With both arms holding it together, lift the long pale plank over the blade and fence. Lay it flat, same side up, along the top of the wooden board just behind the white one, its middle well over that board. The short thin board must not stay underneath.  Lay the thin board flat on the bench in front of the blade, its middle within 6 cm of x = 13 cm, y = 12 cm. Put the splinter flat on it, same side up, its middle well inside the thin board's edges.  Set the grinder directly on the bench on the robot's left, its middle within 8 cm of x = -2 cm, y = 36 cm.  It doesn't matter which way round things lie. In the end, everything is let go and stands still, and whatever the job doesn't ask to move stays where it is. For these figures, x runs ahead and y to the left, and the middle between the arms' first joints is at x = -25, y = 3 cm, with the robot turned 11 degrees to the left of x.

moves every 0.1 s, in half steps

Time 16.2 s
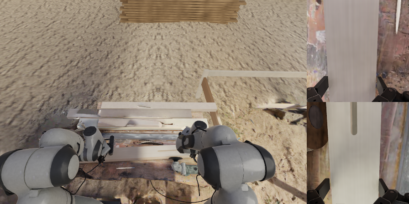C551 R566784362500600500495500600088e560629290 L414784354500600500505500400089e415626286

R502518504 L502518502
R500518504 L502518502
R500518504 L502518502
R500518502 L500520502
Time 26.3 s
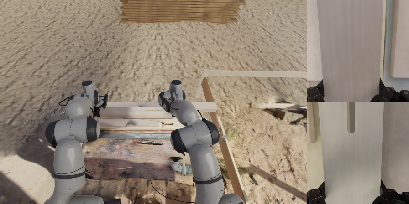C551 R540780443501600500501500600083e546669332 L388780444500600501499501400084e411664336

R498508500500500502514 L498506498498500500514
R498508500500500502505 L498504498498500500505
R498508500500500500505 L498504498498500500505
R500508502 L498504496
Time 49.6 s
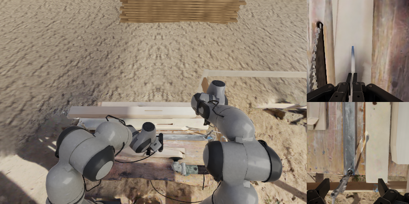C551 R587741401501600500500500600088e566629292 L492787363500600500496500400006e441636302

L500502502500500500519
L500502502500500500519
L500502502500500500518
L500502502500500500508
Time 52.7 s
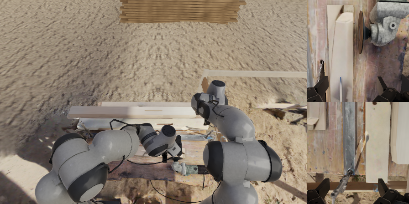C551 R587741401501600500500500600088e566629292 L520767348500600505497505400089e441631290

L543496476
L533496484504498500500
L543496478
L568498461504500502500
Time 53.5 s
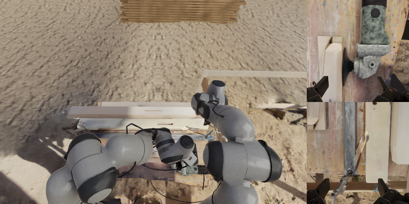C551 R587741401501600500500500600088e566629292 L540766337500600509499509400089e450635290

L564498463504498500500
L553496475
L535496482502500502500
L531496482502500502500
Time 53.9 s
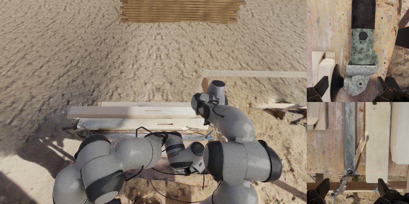C551 R587741401501600500500500600088e566629292 L550767332500599511500511401089e455638291

L527496487
L527496485502500500500
L521496487
L515496489
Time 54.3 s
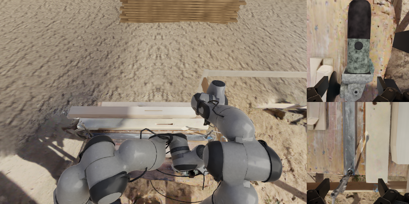C551 R587741401501600500500500600088e566629292 L556767329501599512500512401089e458640291

L514496491
L514496493
L512498491
L512498491
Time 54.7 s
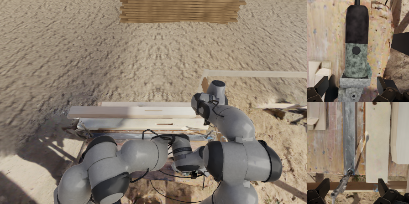C551 R587741401501600500500500600088e566629292 L559767328501599512500512401089e460641291

L510500492
L506498496
L502496498
L500494500
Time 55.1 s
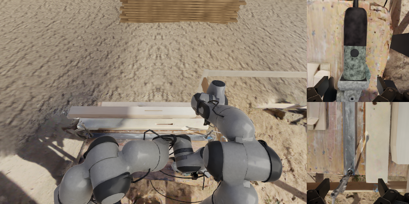C551 R587741401501600500500500600088e566629292 L560767327501599512500512401089e461642291

L500494500
L498496498
L498496498
L500496498
L500496498
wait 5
L504518502
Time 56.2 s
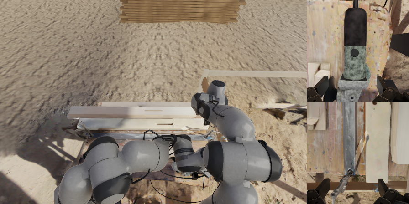C551 R587741401501600500500500600088e566629292 L560767327500599512500512401089e461642291

L508538506
L510558508
L511564511
L506550510
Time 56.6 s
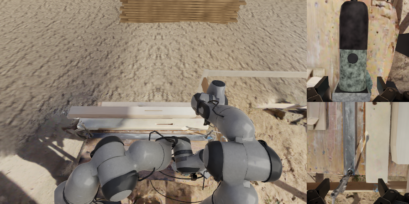C551 R587741401501600500500500600088e566629292 L561778328500599512500512401089e465647293

L506540508
L504530506
L504530504
L504524504
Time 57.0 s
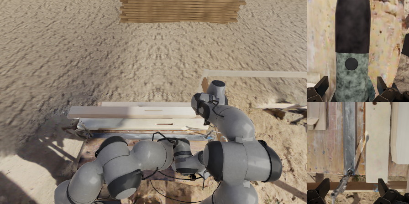C551 R587741401501600500500500600088e566629292 L561785329500599512500512401089e468650295

L504520504
L504510504502502500460
L502504502502502500460
L502500502500500500460
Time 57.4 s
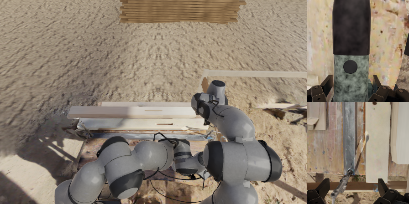C551 R587741401501600500500500600088e566629292 L561786329500599513499513401071e469651295

L502500502500500500460
L502500502500500500460
L502502498500500500460
L502502498500500500460
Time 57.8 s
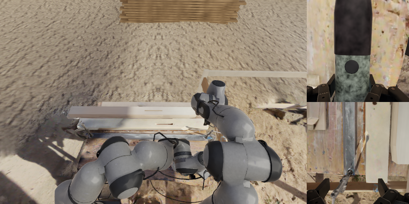C551 R587741401501600500500500600088e566629292 L561786330500599513499513401060e469651296

L502502498500500500460
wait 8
L502488498
L502476498
L502446498
L502414502
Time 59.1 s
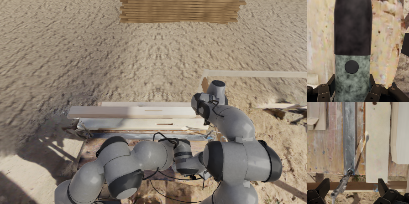C551 R587741401501600500500500600088e566629292 L561783328499599512499512401060e468650295

L502426510
L498462508
hold
L504494504
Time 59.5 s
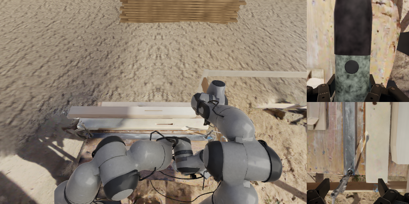C551 R587741401501600500500500600088e566629292 L560779328499599512499512401060e466647294

L506476510
L504472510
L498486504
hold
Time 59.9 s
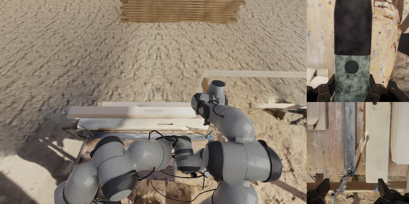C551 R587741401501600500500500600088e566629292 L561776329499599513499513401060e465646293

hold
L504496502
L502496502
hold
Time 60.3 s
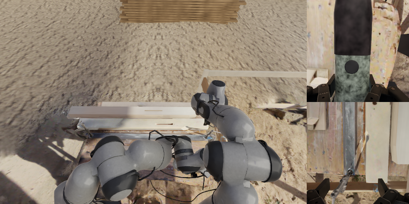C551 R587741401501600500500500600088e566629292 L561776330500599513499513401060e465646294

hold
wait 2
L482500503
L462500504
L438500507
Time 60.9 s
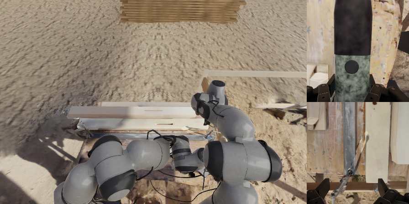C551 R587741401501600500500500600088e566629292 L556776330499599513499513401060e463644293

L428500510
L444500507
L446500507
L442500505498502498490
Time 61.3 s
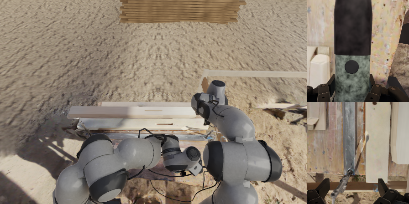C551 R587741401501600500500500600088e566629292 L544776332500599512499512401060e456639292

L426500508
L450500506
L458498506
L454498502
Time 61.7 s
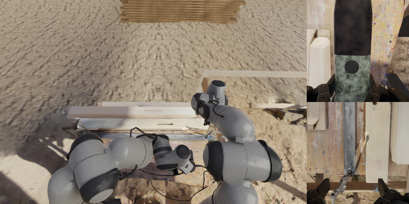C551 R587741401501600500500500600088e566629292 L534776333500599512498512401060e450635290

L426500508
L446498509
L458498506
L454498504
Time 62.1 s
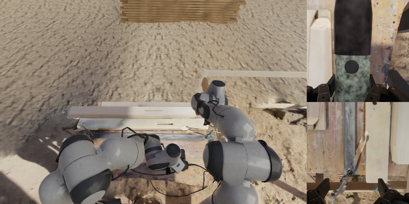C551 R587741401501600500500500600088e566629292 L521775334500599512498512401060e444632288

L426500506
L444500509
L456498508500502498490
L454498504
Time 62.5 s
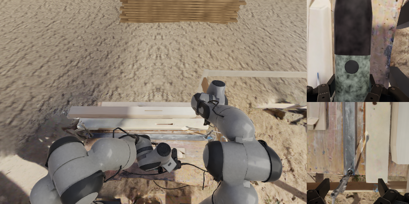C551 R587741401501600500500500600088e566629292 L510775336500599511498511401060e439629285

L426500508
L444500509
L458498506
L456498506498502498490
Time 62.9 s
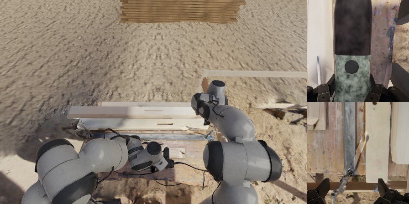C551 R587741401501600500500500600088e566629292 L498775337500599511497511401060e434627282

L426498508
L444498509
L456498508
L456498506
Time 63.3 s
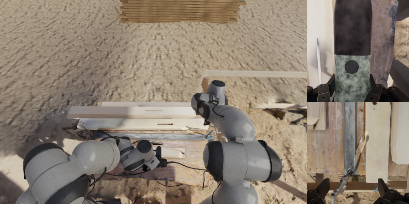C551 R587741401501600500500500600088e566629292 L487775338500599510497510401060e429625278

L428500510
L444500507
L456498506
L456498508
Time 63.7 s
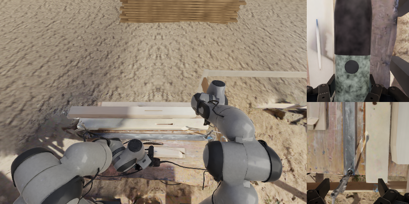C551 R587741401501600500500500600088e566629292 L476775340500600510497510401060e425624275

L426498512
L446498509
L458498506500502500490
L454498508
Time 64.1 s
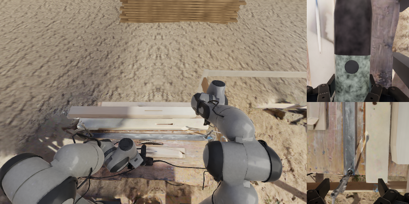C551 R587741401501600500500500600088e566629292 L464775341500600510496510401060e420624272

L426498512
L446498509
L458498506
L452500510
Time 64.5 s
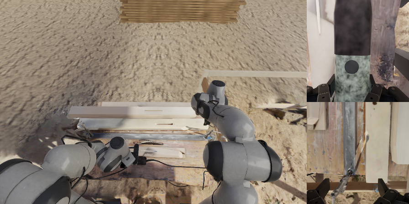C551 R587741401501600500500500600088e566629292 L453775342500600509496509400060e417623270

L425498514
L446498509
L458498506500502498490
L454500510
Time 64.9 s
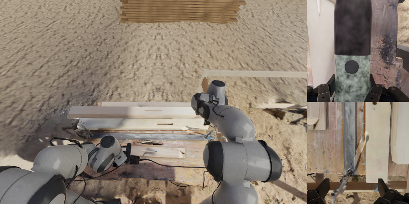C551 R587741401501600500500500600088e566629292 L441775344500600509495509400060e413623268

L435500513
L438508509
L458514506
L474514507
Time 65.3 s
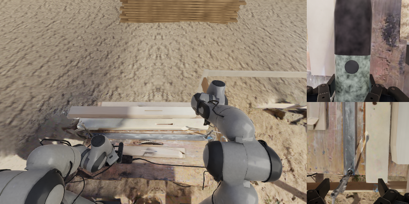C551 R587741401501600500500500600088e566629292 L430777345501600508496508400060e412623269

L480518509
L486520509
L490518506
L492516504
